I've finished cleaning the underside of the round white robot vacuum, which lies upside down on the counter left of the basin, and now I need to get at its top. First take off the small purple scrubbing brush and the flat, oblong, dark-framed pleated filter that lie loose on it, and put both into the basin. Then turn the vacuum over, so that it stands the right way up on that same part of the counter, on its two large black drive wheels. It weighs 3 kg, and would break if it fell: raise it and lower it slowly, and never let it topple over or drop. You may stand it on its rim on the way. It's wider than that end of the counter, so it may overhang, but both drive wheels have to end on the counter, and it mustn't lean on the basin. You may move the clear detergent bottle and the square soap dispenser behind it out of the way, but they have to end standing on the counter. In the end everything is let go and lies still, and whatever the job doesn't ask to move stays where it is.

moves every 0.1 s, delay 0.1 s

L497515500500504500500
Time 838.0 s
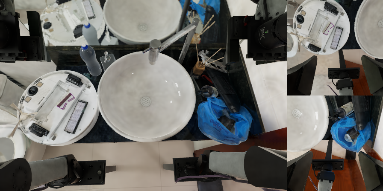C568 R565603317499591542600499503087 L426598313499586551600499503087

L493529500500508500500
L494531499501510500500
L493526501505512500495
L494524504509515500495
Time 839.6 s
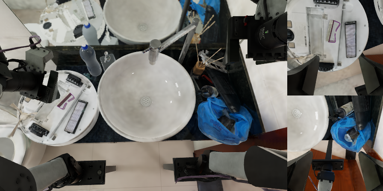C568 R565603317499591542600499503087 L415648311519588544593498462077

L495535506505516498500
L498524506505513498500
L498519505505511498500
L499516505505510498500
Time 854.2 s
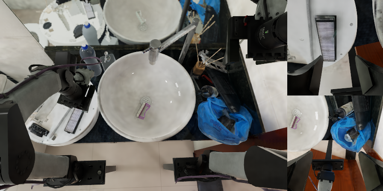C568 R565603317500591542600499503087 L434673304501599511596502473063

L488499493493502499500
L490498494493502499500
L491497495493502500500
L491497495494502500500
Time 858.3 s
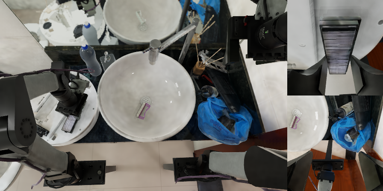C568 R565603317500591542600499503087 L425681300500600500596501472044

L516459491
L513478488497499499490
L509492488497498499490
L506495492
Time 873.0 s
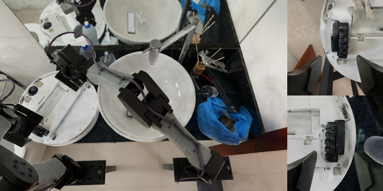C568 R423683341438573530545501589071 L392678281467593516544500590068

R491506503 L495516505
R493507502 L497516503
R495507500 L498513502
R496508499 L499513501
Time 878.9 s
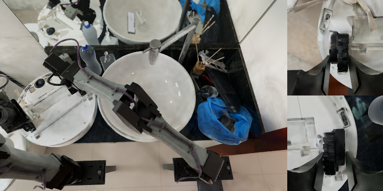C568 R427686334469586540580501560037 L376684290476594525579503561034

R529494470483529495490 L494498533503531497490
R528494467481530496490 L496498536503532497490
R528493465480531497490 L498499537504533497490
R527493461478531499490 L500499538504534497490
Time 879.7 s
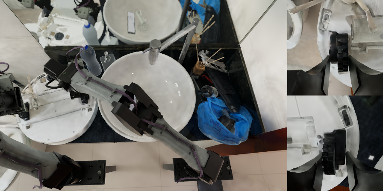C568 R435687325486592535597506525038 L370684306492594533598502520035

R500500500500500500490 L500500500500500500490
R500500500500500500490 L500500500500500500490
R497500504501496500490 L500500497500497500490
R496500503 L500500499
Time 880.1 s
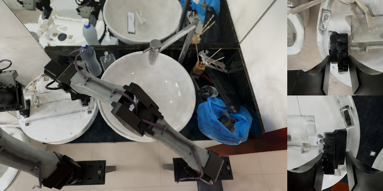C568 R436687323488593534598505521037 L370684308493594533599502515035

R496500503
R497499502500501502490 L501500500499502499490
R497499500500503503490 L501501501499504499490
R497500499500507503490 L500500503499508500490
R498500497499510504490 L500500505499512502490
R498500495499515505490 L499500508498517503490
R499500493498519507490 L498500509498521504490
R499500490497523507490 L497500512498526505490
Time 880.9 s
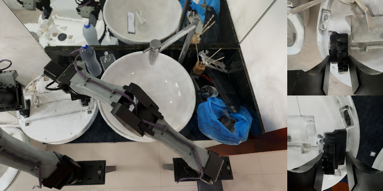C568 R436687323488593536598505520037 L370684308493594533599502514035

R500500488495526508490 L497500514498528505490
R500500485494527508490 L497500517498529504490
R501500483494528508490 L498500518498528503490
R502500481493529508490 L499500519498528502490
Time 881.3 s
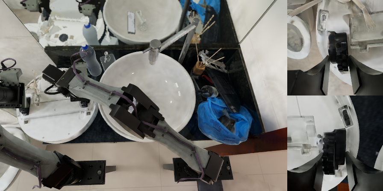C568 R436687321492591540599505509037 L369684312495594534600506498036

R501500478492530508490 L500500519498528501490
R500500475492531509490 L501500519497529501490
R500500473491532509490 L501501519497529501490
R500500500500500500490 L500500500500500500490
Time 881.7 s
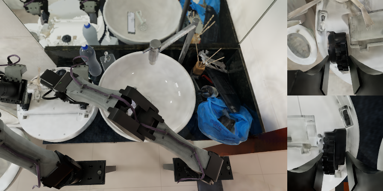C568 R436687319495591542600505501037 L369684316499594534599507486037

R500500500500500500490 L500500500500500500490
R500500501499497500490 L501501497
R498500498 L503501500
L503501500
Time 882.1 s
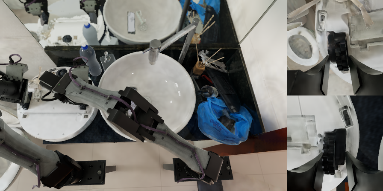C568 R436687319496590543600505499037 L369684317499594534598507483037

R499500499498501501490 L503501501499503499490
R499500498498502502490 L503501501499506500490
R500500497498505503490 L503500503499510501490
R500500495498507503490 L502500504499514502490
R500500494498509504490 L502500504499517503490
R500499492498511504490 L502500506499520504490
R500499489497513504490 L502500508499521503490
R501498487497514505490 L502500509499521503490
R501497485496515505490 L503500511499521503490
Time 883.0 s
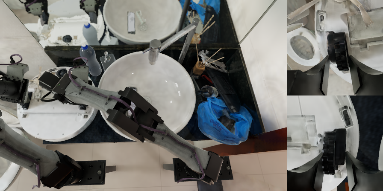C568 R436687318497590544600505498037 L369684317499594534598508480037

R501497482496516505490 L503499513499522502490
R501496480495518505490 L503499515499522502490
R501495478494519505490 L504499516499523501490
R501494477494519505490 L505499517499523501490
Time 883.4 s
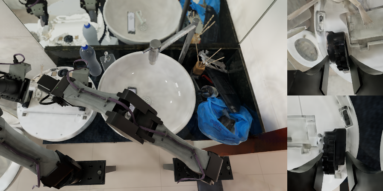C568 R436687317499589546600505492037 L369684319500594534596510473038

R500493476494519506490 L505499517499523501490
R499493476494519506490 L506499518499522500490
R498492476494519506490 L506499518500522500490
R497492476494520506490 L506499519500523500490
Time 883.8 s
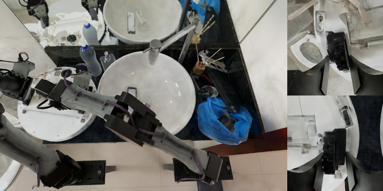C568 R436687313503589545598505483037 L370684322503595533592510463038

R495492476494520506490 L506499519501523500490
R494491478495520506490 L506499520501522500490
R494491480496519506490 L507499521501522499490
R494491481497519506490 L508499521501522499490
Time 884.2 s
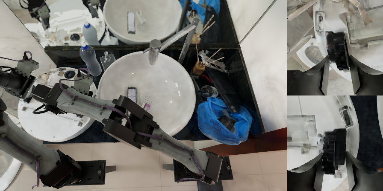C568 R436687308508590543595505471037 L371684326506595531587510451038

R494491482497518506490 L508499521502521499490
R494491485497516506490 L507499519502518499490
R493491486497516506490 L507499518502518499490
R493491486498516506490 L507499519502518499490
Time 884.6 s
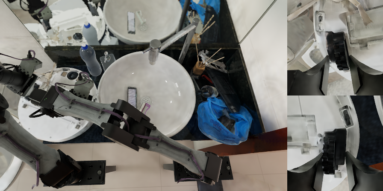C568 R436687306511590542593506464037 L372683328509595530583510445038

R493491487498515506490 L507499518503517499490
R494491488498514506490 L507499517503517499490
R493491488499514506490 L507499517503516498490
R494491490499513506490 L506499516503515498490
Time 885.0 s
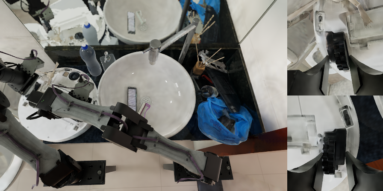C568 R435687304514590541590506458037 L373683330510595529579510439038

R494491492499512506490 L505499515503514498490
R495491493499510506490 L505499513503512499490
R494491493499510506490 L504499513503512499490
R495491494499510506490 L504500512503511499490
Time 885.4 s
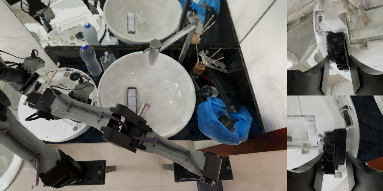C568 R435687303514590541590506456037 L373683331511595529578509438038

R494491494499510506490 L504500512503511499490
R495491494499509506490 L503499511502510499490
R495491495500508506490 L502500509502509500490
R495491496500507505490 L501500507502507500490
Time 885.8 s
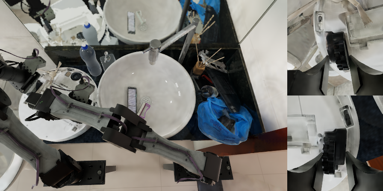C568 R435687303515591540588506454037 L374683332514595529575509435038

R495492496500506505490 L500500506502506501490
R495491496500506505490 L498500504502505501490
R495491496500505505490 L498500503501504501490
R495492497500505505490 L497500502501503502490
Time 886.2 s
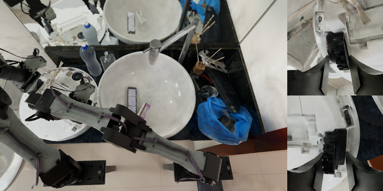C568 R435687302515591540587507452038 L375683333517594529573508432038

R495492497500505505490 L497500501
R495492497500504504490 L496500500
R495492498500503504490 L496500498
R495492499500503504490 L495500498
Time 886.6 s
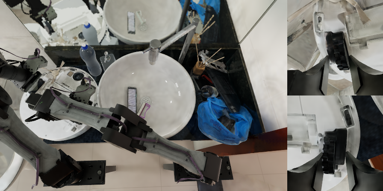C568 R435687302515591539587507450038 L376683334518594530570509430038

R495492499500502503490 L495500498
R495492500501502503490 L496500498
R495492500501502503490 L496500499
R495492500501502503490 L497500499
R495492500500502503490 L497500499
R495492500500502503490 L497500499
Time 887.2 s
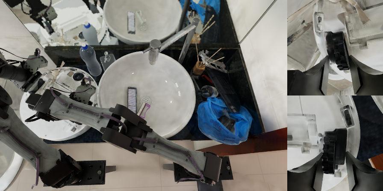C568 R435687301515591539586507450038 L376683334518594529570509429038

R495492501501501503490 L497500499
R496492502 L497500499
R496492503 L497500499500497501490
R497493503 L497500499500497501490
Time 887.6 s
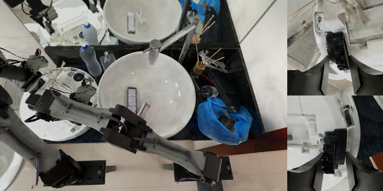C568 R434687301515591538585508448038 L376683334518594529569509428038

R497493503 L497500499500497501490
R497493503 L497500499
R497493503 L497500499
R497493503 L497500499
R497493503 L497500499
R497493503 L497500499
R497493503 L497500499
R497494503 L497500499
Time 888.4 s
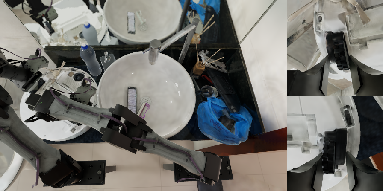C568 R434687301515591538585508448038 L376683334517594529570509429038

R497494502 L497501499
R497494502 L497501499
R497494502 L497500499
R497494502 L498500499
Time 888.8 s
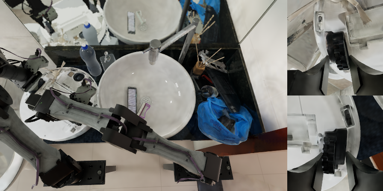C568 R434687301514591538585508448038 L376683334517594529570509429038

R497494502 L497500499
R499494506500498501525 L496500497499497499537
R501494509498496501525 L495500496499496499537
R500490509499498504523 L496490498499494499533
R509495505498499500500 L511480499499494494500
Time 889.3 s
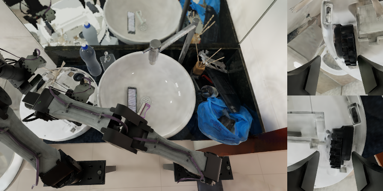C568 R429680303505591541583519448062 L370683334509595530572515432074

R516504500495498498500 L516469500500491492500
R524516496492496495500 L515457500501486492500
R530525491489493492500 L513449498502481491506
R531525489486491493500 L512448494502477490506
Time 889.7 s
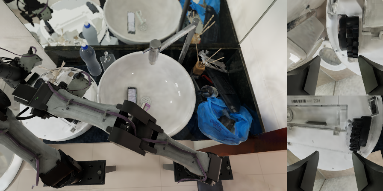C568 R426670303493590544579532448063 L368678333503595530578516440075

R530522490485488495500 L512459483501475485506
R532520489484485496500 L516474470498474479500
R533519488484481496500 L518487462496475474500
R533518487484479497500 L520491460496476471500
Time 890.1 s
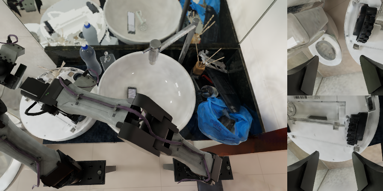C568 R429664303482591538577537448063 L362667329494594534591519462081

R537514484485475497500 L524491462498478469500
R541510481486472497500 L528491465501480468500
R535517482488476494500 L535492478502487471500
R536515483491476493500 L537492484503490471500
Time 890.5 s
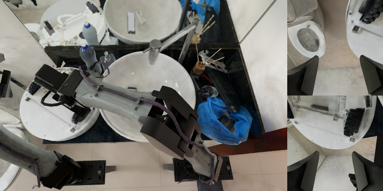C568 R435656302468590529579542456063 L356667315497595531599507487081

R540517481493475491500 L539491487504490471500
R547520479494476489500 L538490487505490471500
R550514482496476488505 L535491483506488470500
R550510484498476488505 L536491483506487469500
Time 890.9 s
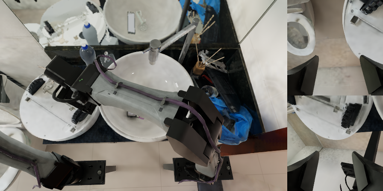C568 R442648300460588526582547468063 L355666308502595532600498500081

R548513483498476487500 L537490487507488469500
R552517483498476485500 L538490490508488469505
R555520482498476483500 L538491492509487469505
R555524482498478481500 L539493494509487469500
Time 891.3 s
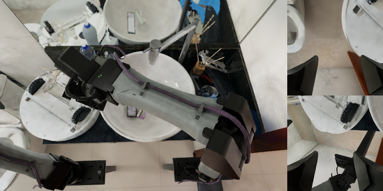C568 R450636299453584528583552483067 L354666300507593535598487514084

R558523482498478480506 L539494495509486468500
R559523482498478479506 L539495496510486468500
R559525483497479478500 L540496497510486468500
R560525484497480478500 L540498498511486468500
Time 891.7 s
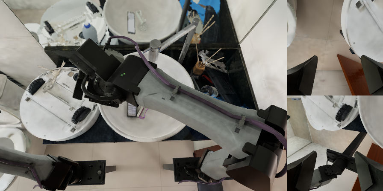C568 R461628298451581531585553497072 L352665293509591541594478527085

R560525484497480477500 L541501499511485467500
R559526484496481477500 L542503501512486467500
R558524486495481477507 L542504501513485466500
R558524487495482477507 L541505503514484466500
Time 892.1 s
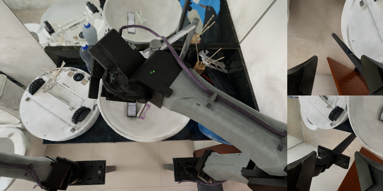C568 R473621298451580535587549509073 L352665288510588547587469539085

R556525487494483476500 L539504505514485468500
R555522488494484477500 L536504507515484469500
R555518490493485477500 L532503509516484471500
R551516492493486478500 L530503510517484472500
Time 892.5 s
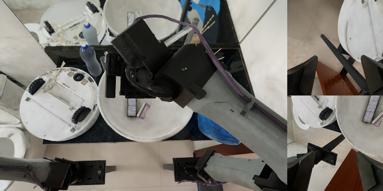C568 R486616299455581538589542517078 L353668283512584553576458550085

R551512495493487479506 L529503511517484472500
R551511496493487480506 L528503511518483473500
R549512497492488480500 L528502513519484474500
R549514498491489480500 L527502513520483474500
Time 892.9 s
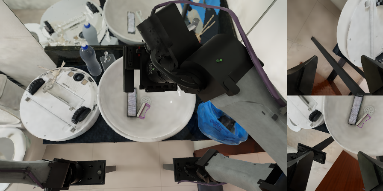C568 R498610302460581543592535520084 L354671279510580559563449558085

R548515500490490481500 L525502514520483475500
R547517500489490481500 L524501515521484475500
R547516500488491482500 L525501515522484475500
R546516501488491483500 L524501514523483476500
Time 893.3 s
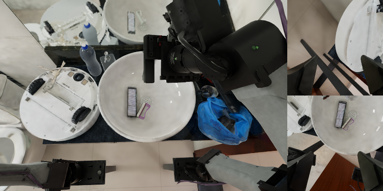C568 R511606307468582548595527518084 L354675275505575566549441564085

R543517500487492484500 L525500515522484476500
R543519500486492485500 L523499515524484477500
R543520501485492485500 L522499515526484477500
R537521500484492487500 L523498515525486478500
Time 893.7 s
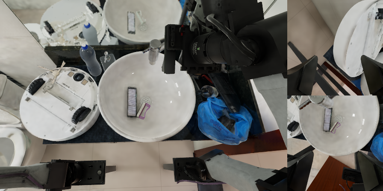C568 R524602312476582553597519514084 L356679272499569572534432565085

R537523501483493487500 L524499514527486477500
R538525502481493488500 L524498515530485478500
R532528501480493489500 L523496516529488479500
R533529500479493490500 L525498516532489479500
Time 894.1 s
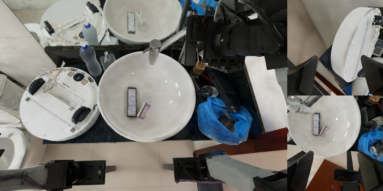C568 R539598316486581557599512507084 L358685269492560579516422561085

R535528499479493491500 L523500517536490481500
R527528497479492493500 L523495518532492482500
R528528497479492493500 L524500520535495485500
R529529495479492494500 L521502523538498489500
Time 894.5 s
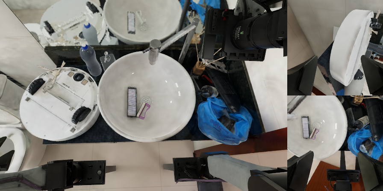C568 R548597318493582557600507503084 L361691269489548587507413549085

R523529495479492495500 L519499522535499490500
R522529494479492496500 L518497521533498492500
R518529494479491497500 L513488520531497494500
R520530495479492498500 L510489520531497494500
